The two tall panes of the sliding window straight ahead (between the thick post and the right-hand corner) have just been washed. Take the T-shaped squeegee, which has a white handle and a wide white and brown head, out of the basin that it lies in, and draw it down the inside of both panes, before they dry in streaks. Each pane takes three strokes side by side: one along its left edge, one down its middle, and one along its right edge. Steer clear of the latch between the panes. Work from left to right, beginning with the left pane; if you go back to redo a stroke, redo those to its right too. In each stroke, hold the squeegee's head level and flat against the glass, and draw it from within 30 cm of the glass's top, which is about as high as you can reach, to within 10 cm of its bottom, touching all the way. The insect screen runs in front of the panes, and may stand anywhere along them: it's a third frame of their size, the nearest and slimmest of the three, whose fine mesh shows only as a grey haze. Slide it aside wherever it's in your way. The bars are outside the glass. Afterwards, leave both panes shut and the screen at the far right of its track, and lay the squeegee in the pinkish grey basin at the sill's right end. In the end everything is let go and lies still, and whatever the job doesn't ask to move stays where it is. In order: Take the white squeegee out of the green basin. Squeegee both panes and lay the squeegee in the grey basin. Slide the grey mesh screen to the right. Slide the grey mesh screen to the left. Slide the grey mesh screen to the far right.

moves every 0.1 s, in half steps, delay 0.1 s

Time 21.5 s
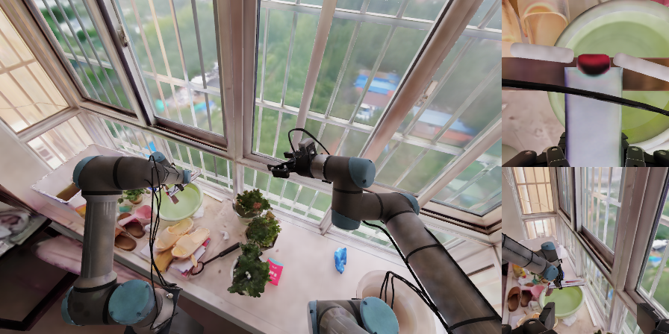C547 R528640383439551561571500571088 L398781455517598509436504577052

L585396457502534512490
L589394456502534512490
L590390455502536512490
L601378449503540514490
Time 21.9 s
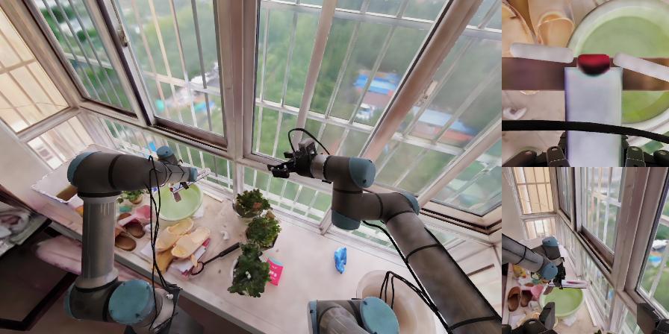C547 R528640383439551561571500571088 L410767449513599507448501586052

L611368446503544514490
L585396457502534512490
L589394456502534512490
L590390455502536512490
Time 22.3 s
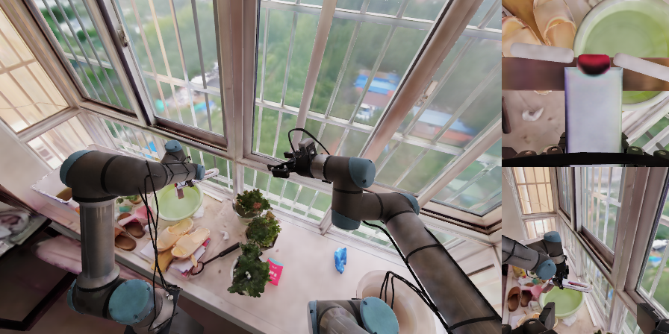C547 R528640383439551561571500571088 L423752443508599506465497593052

L601380449503540514490
L611370446503542514490
L585396457502534512490
L589394456502534512490
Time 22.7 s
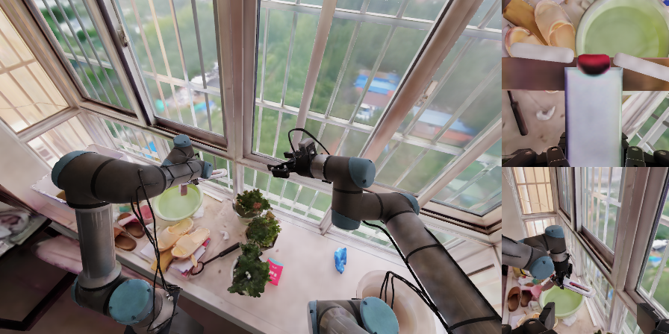C547 R528640383439551561571500571088 L435738438504600506480495598052

L590390453502536512490
L601380449503540514490
L611368446503542514490
L585394459504534511490
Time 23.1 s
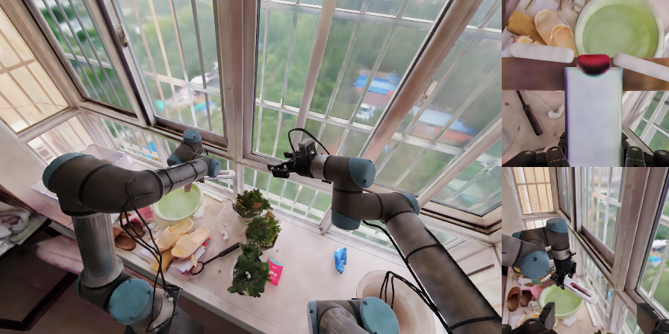C547 R528640383439551561571500571088 L445727432500600506494494600052

L589392458504534511490
L591388457504536511490
L602376451503540514490
L611366448503542514490
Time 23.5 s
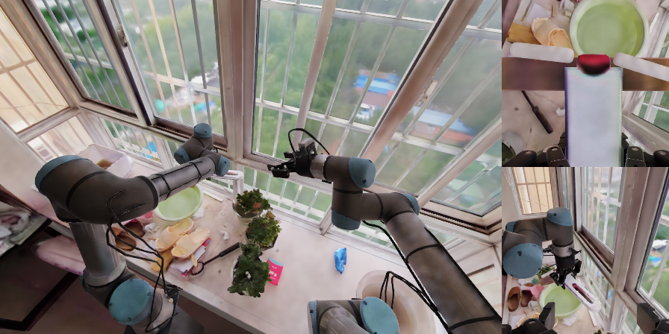C547 R528640383439551561571500571088 L458712426495600507512493599052

L585394459502534512490
L589392458502534512490
L590388455502536512490
L602376451502540512490
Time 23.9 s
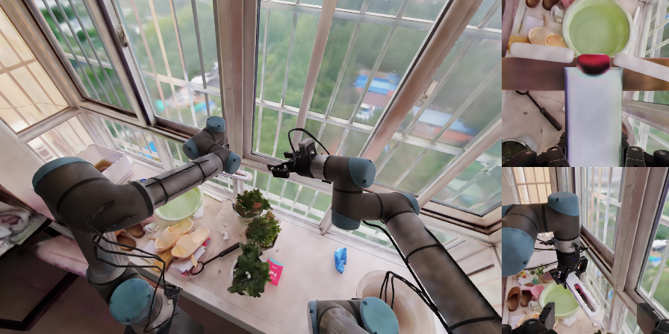C547 R528640383439551561571500571088 L468701422492599509525494597052

L611366446503544514490
L585394459503534509490
L587390456504534511490
L590388455504536511490
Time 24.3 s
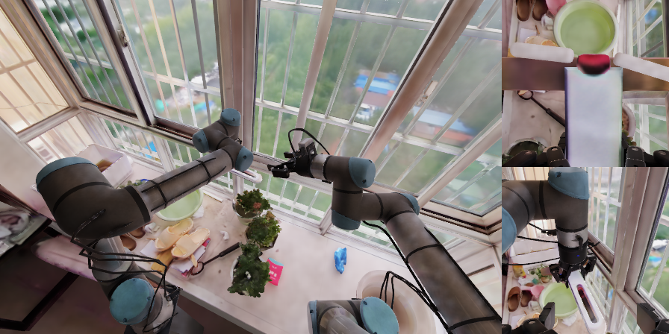C547 R528640383439551561571500571088 L482686415488599511542495591052

L602376451503540514490
L611366446503542514490
L585394459502534512490
L589394458502534512490
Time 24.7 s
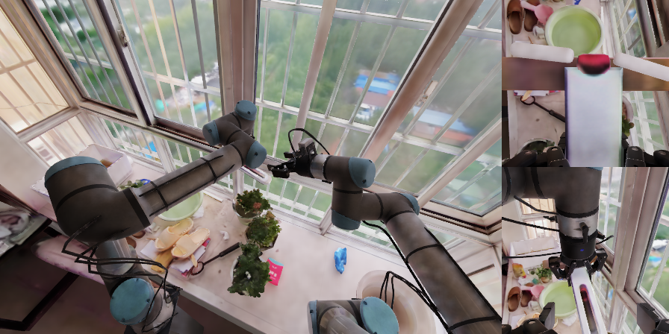C547 R528640383439551561571500571088 L493672410485598514555496584052

L591392457502536512490
L602380451503540514490
L580404461501532510490
L556432473501522508490
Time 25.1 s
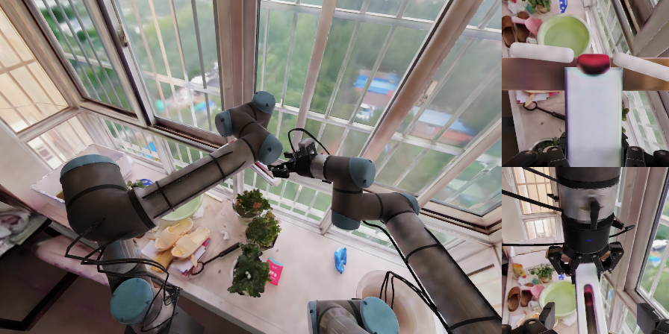C547 R528640383439551561571500571088 L504660405482597517567499574052

L530460484501512504490
L515478493501506502490
L505488496
L502494499
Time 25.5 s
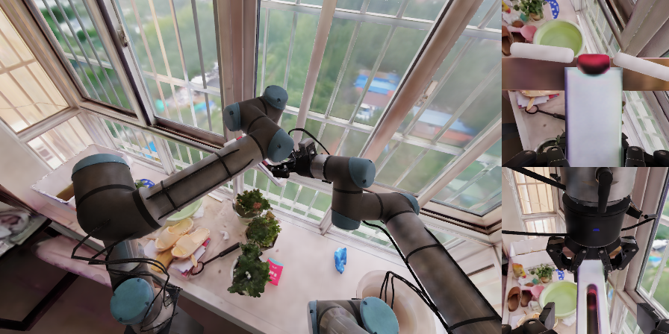C547 R528640383439551561571500571088 L508655403482597518571500571052

hold
hold
hold
hold
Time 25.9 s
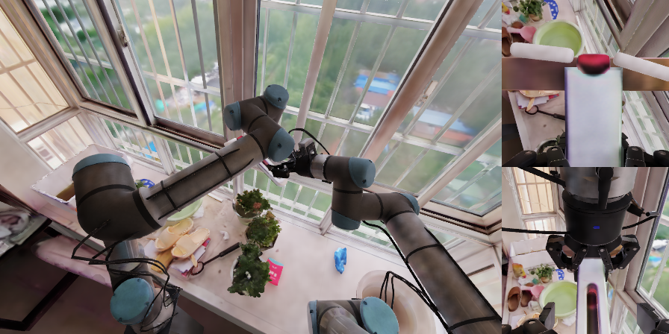C547 R528640383439551561571500571088 L508655403482597519571500571052

hold
R494510506
R489518512
R483526518
R479532520
R475534521501500502500
R476536523
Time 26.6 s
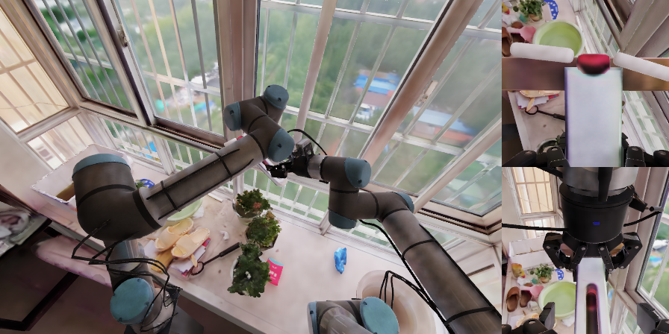C547 R526643386439551561571500571088 L508655403482597519571500571052

R477534520
R477532520503500501500
R479530518
R480530517
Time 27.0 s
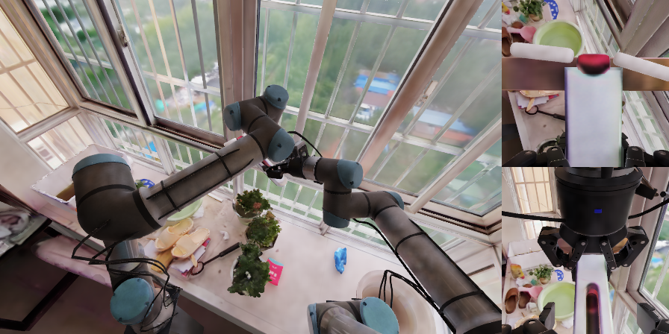C547 R524647388439550561571500570088 L508655403482597519571500571052

R480528517503500501500
R482526515
R484524514
R485522511
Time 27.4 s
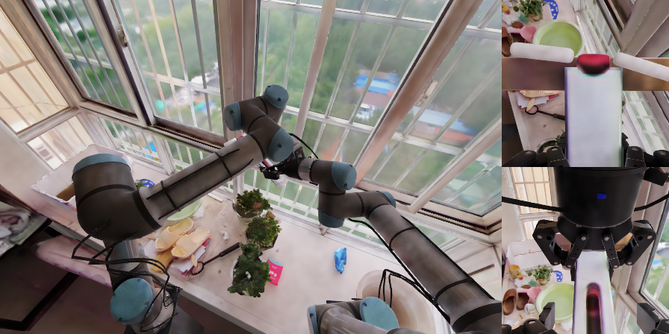C547 R521650390439550562571500570088 L508655403482597519571500571052

R487520511
R489518510501498502500
R488516508
R490514508
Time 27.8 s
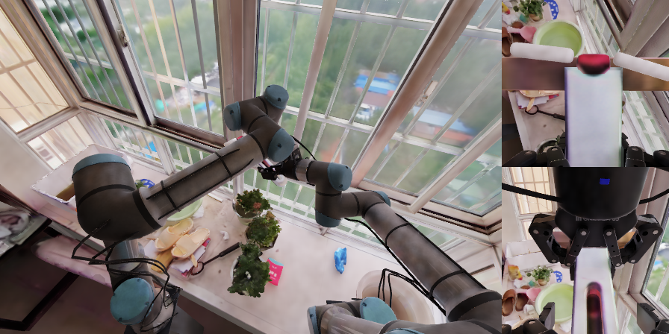C547 R520652392439549562571500570088 L508655403482597519571500571052

R489512506
R491512505
R491510505
R493510504
